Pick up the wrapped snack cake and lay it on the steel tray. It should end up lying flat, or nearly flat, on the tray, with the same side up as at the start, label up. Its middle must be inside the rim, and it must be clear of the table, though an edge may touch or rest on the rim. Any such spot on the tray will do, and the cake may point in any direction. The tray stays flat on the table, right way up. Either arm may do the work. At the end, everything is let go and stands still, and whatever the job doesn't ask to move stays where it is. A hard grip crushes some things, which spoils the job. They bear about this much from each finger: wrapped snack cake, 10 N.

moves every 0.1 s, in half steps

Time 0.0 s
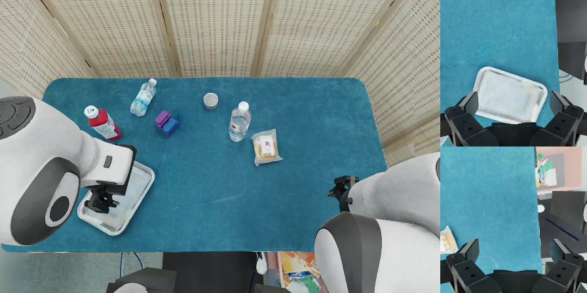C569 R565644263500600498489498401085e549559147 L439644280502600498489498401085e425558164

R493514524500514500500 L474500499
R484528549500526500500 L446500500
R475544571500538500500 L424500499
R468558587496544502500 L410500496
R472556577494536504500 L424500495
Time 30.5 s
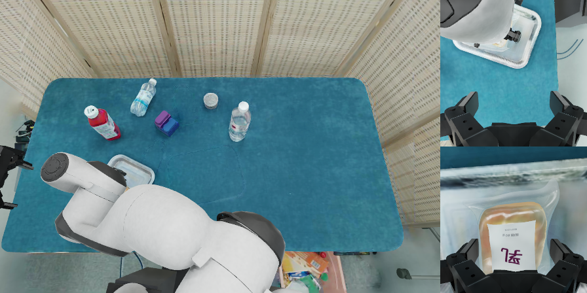C569 R407711287499600501450500414085e503598235 L379644279502600497489498401085e424555172

R502410498
R504380496
R508360492
R509376488
R509398484494500498500
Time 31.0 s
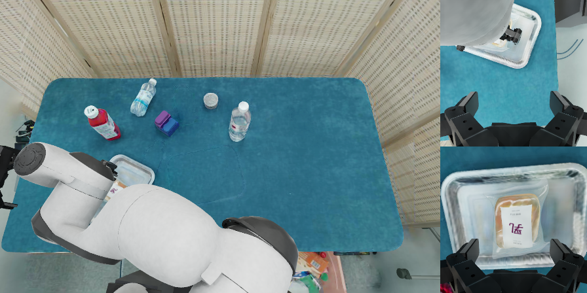C569 R406692289500600504450503414085e505590232 L379644279502600497489498401085e424555172

R509440482492500500500
R507472482490500500500
R507492482490500500500
R507498482490500500500
R505498484490500502500
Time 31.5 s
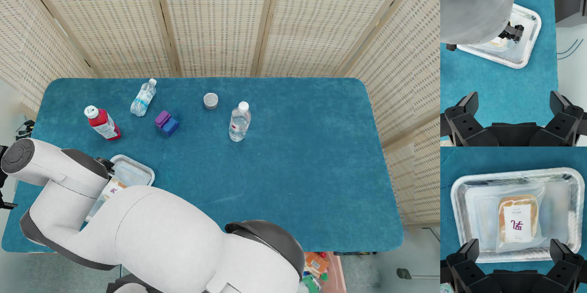C569 R407687288500600504449503414085e506587231 L379644279502600497489498401085e424555172

R503496484490500502500
R503494488492498502500
R502494492496496500500
R502492496
R500492498
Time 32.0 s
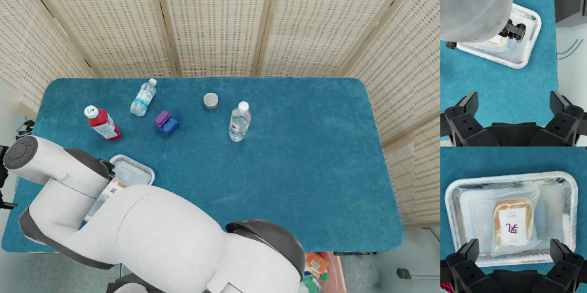C569 R407687287500600500449500414085e507587231 L379644279502600497489498401085e424555172

R500494498
R500496500
hold
hold
hold
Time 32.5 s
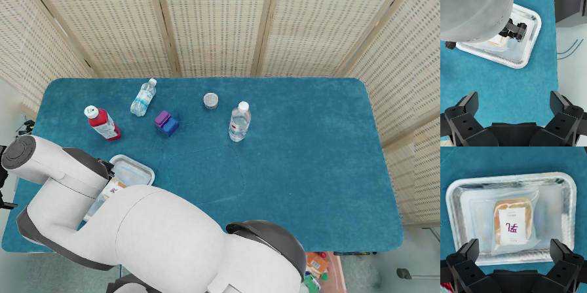C569 R407686287500600500450500414085e507587231 L379644279502600497489498401085e424555172

hold
hold
hold
hold
hold
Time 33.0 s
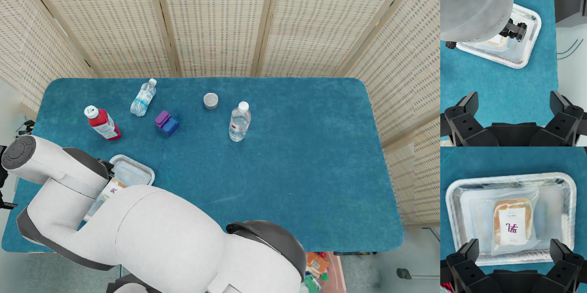C569 R407686286500600500450500414085e507587231 L379644279502600497489498401085e424555172

hold
hold
hold
hold
hold
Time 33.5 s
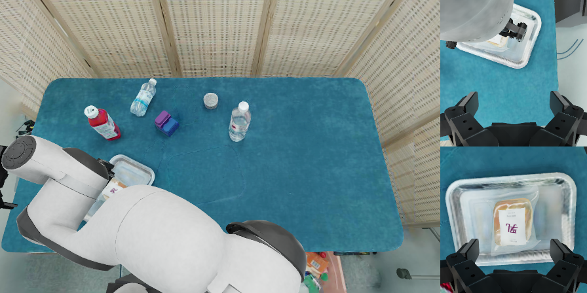C569 R407686286500600500450500414085e507587231 L379644279502600497489498401085e424555172

done
